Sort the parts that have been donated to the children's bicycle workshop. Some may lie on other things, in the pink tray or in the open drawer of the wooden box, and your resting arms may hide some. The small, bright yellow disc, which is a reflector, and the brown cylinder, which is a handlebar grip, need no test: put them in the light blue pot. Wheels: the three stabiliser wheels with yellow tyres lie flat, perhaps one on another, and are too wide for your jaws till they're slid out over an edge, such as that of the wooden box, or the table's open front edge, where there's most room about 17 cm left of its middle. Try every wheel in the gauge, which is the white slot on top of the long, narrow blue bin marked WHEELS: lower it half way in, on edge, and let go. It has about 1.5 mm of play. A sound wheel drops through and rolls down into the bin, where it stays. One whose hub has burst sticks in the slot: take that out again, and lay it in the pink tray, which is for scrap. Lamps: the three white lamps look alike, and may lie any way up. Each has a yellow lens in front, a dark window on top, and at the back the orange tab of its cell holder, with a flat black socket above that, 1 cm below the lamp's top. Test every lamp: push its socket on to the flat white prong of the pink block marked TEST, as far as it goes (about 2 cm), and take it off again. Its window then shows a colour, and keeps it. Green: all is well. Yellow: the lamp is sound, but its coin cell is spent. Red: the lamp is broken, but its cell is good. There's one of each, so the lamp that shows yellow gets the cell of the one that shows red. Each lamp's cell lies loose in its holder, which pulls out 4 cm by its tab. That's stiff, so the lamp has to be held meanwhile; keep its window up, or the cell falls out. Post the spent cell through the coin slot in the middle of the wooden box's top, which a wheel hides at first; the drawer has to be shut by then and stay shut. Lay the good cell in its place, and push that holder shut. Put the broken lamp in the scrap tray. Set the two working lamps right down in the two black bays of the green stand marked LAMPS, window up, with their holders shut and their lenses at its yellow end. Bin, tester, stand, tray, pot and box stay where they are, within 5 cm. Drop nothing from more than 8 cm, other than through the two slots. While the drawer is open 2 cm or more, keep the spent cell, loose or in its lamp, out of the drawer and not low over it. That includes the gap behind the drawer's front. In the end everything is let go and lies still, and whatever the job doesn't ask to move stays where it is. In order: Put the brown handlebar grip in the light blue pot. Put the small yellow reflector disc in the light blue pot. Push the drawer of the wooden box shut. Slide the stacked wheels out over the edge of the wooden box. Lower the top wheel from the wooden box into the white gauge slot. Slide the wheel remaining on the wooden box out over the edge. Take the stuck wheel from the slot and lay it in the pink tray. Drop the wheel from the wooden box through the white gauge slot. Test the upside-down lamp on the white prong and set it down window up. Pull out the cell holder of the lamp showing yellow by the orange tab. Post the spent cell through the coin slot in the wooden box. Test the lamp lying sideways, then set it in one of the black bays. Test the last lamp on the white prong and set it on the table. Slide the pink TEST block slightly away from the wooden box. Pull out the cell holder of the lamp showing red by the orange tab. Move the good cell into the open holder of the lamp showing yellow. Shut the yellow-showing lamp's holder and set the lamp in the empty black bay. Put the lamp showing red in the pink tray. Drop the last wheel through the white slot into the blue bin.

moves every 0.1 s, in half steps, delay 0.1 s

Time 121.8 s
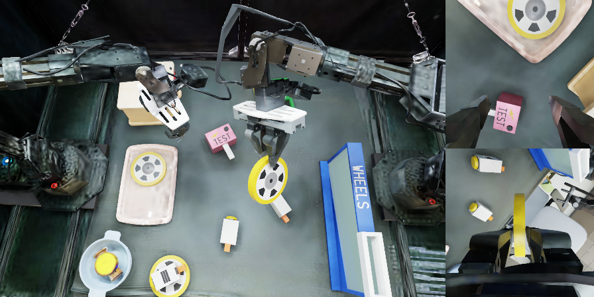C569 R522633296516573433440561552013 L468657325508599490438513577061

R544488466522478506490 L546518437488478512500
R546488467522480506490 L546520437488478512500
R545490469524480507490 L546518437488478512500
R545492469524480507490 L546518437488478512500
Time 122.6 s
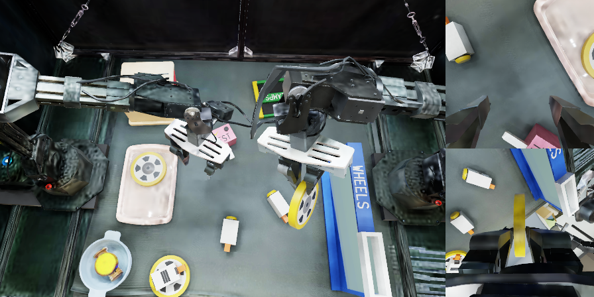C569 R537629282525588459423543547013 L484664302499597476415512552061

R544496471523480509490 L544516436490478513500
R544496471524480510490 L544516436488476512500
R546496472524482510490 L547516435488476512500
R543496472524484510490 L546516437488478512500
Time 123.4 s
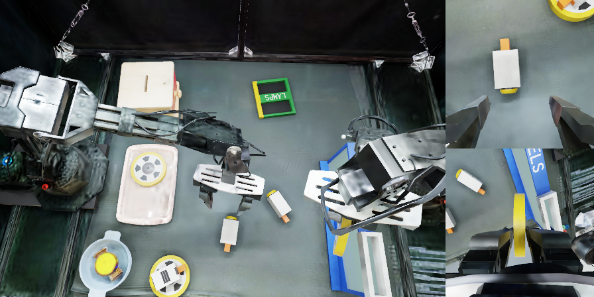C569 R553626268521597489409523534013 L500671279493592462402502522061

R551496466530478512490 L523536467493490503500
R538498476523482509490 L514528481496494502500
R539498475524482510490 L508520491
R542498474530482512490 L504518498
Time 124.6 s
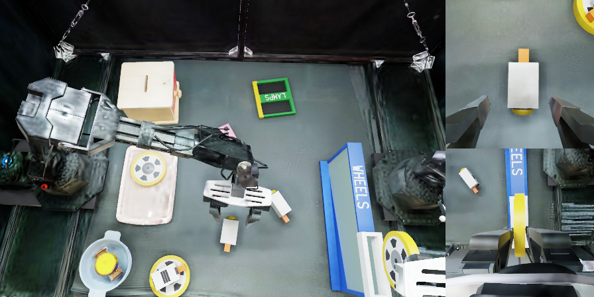C569 R575622252504597526400502508013 L505679274494591458401500515061

R502522489513494506490 L496498500
R499522495512498503490
R494524499510500504490
R490526501508500502490
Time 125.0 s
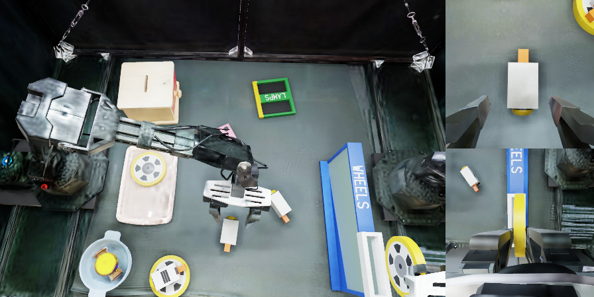C569 R577624250502596529400500505013 L504679274494591458401500515061

R489526503508500502490
R490526501506500501490
R491520504506502501490
R491516504506502501490
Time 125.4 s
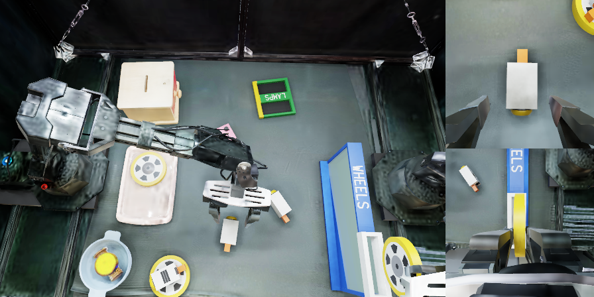C569 R577626250502596530400500505013 L504680274493591458401500515061

R491512504506502501490
R491512504506500501490
R491512504506500501490
R489510503
R489510503
R491510504506500501490
R489510503
R489510503
R489510503
R489510503
R489510503
R492508502
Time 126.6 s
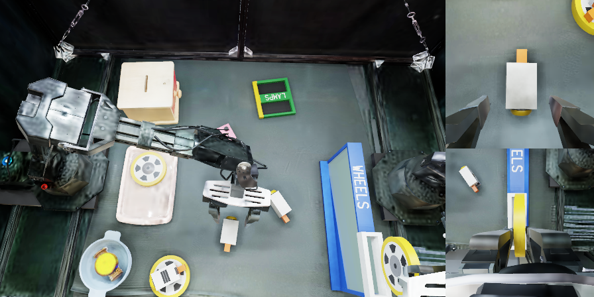C569 R576627250501595531400500505013 L504680274493591458401499515061

R496506502
R497504501
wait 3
R497506501501500503490
R497512501501502505490
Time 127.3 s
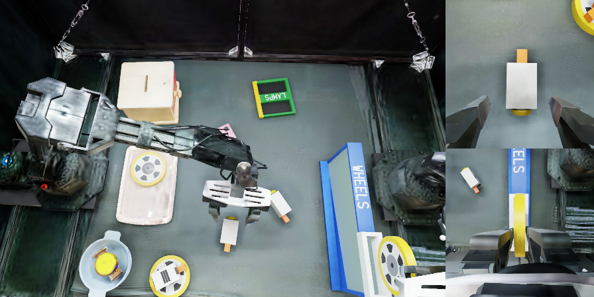C569 R575628250501595532400499505013 L504679274493591458401500515061

R497510501
R500508500
R500510500
R500510500498500503490
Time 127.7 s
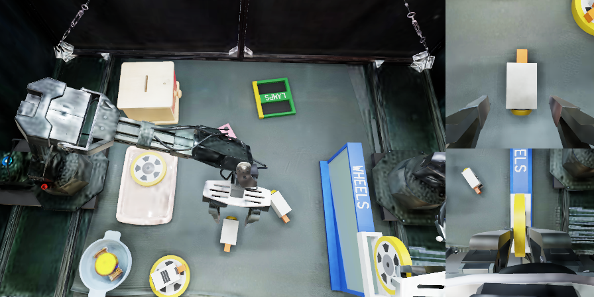C569 R575630250500595533400498505013 L504679274493591458401500515061

R501512498
R503512499
R502508501
R502510501
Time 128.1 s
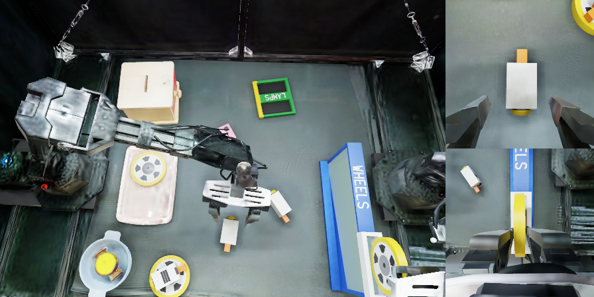C569 R575633250499595533400497505013 L504679274493591458401500515061

R502510501
R502508501
R502508501
R502508501
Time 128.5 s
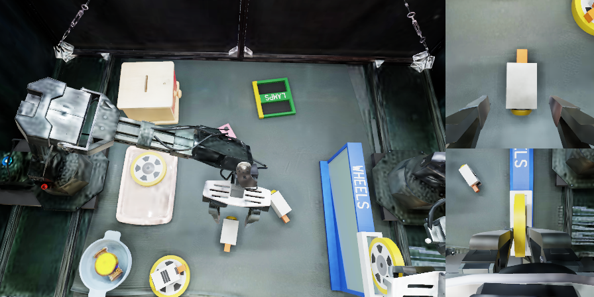C569 R575636250499595533400497505013 L504679274493591458401500515061

R502508501
R502508501
R502510501
R502508501
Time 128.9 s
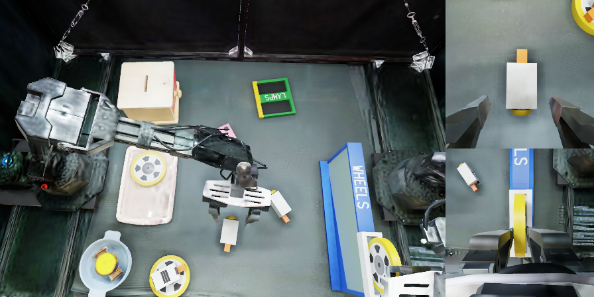C569 R575638250499595533400497505013 L504679274493591458401500515061

R502508501
R502510501
R502510501
R502508501
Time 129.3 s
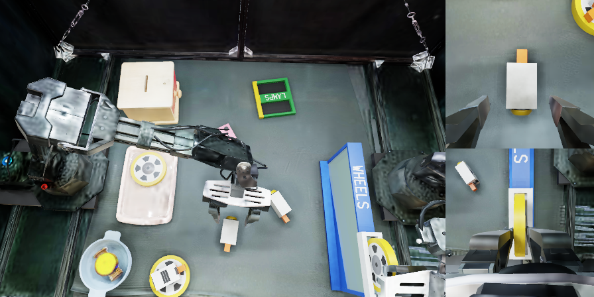C569 R575641250499595532400497505013 L504679274493591458401500515061

R502510501
R502508501
hold
hold
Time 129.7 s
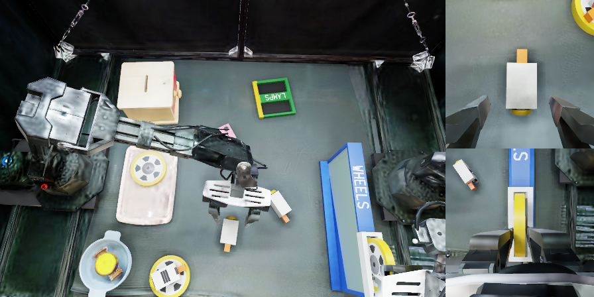C569 R575643250499595532400497505013 L504679274493591458401500515061

hold
hold
R501498498500500500524
R501496498499500502524
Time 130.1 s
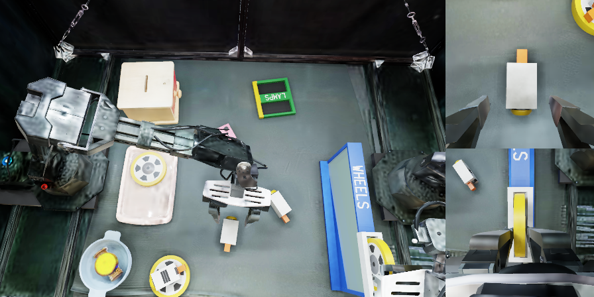C569 R575643250499595532400497505015 L504679274493591458401500515061

R501498498500500500518
hold
hold
hold
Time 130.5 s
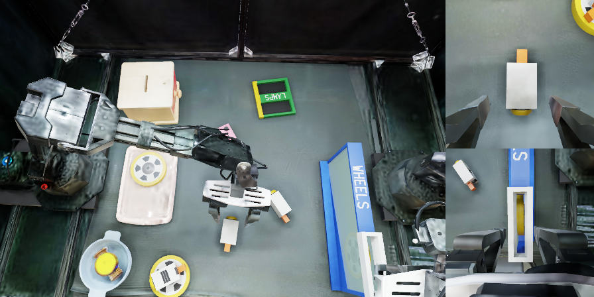C569 R575643250499595532400497505035 L504679274493591458401500515061

hold
hold
hold
hold
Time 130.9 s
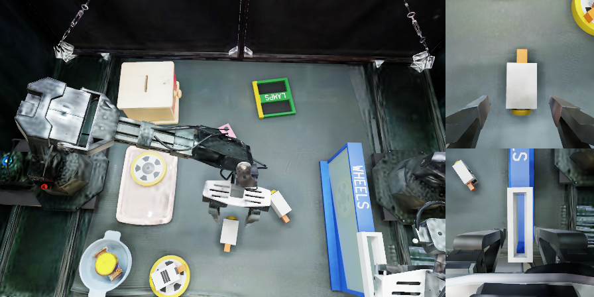C569 R575643250499595533400497505035 L504679274493591458401500515061

hold
hold
hold
hold
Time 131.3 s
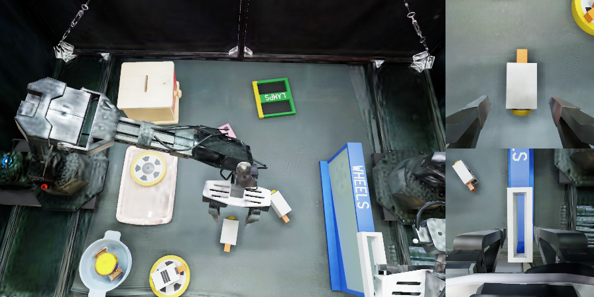C569 R575643250499595533400497505035 L504679274493591458401500515061

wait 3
L499518497
L499532495
L499534495
L498536492
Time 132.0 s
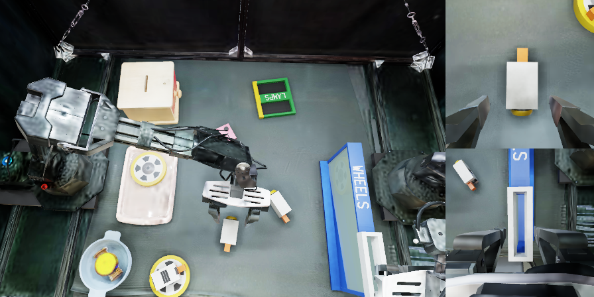C569 R575643250499595532400497505035 L504681274495591458401501515061

L495542492
L495542492
L495540492
L494534494
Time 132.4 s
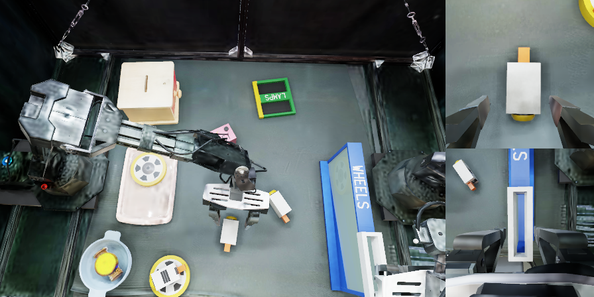C569 R575643250499595532400497505035 L504684273495591458401502515061

L493534496
L495534497
L494538494
L494534494
